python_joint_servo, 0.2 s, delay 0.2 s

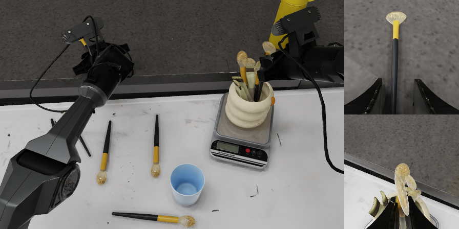R joints -1 99 -79 41 34 -52, 483 -221 241, 71 36 -61, 45 -89 0, 7. L joints -23 152 -146 41 56 -72, 640 169 114, 71 33 -62, 47 -88 8, 29. Camera 8 -8 717, 59 -2 -81, -4 -100 0
right.servo_j([-0.015, 1.720, -1.377, 0.710, 0.594, -0.904])
right.gripper.move(0.007)
left.servo_j([-0.401, 2.651, -2.555, 0.719, 0.980, -1.251])
left.gripper.move(0.029)

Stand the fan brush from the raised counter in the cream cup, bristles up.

right.servo_j([-0.010, 1.757, -1.274, 0.840, 0.509, -1.079])
right.gripper.move(0.003)
left.servo_j([-0.390, 2.691, -2.593, 0.726, 0.978, -1.253])
left.gripper.move(0.000)
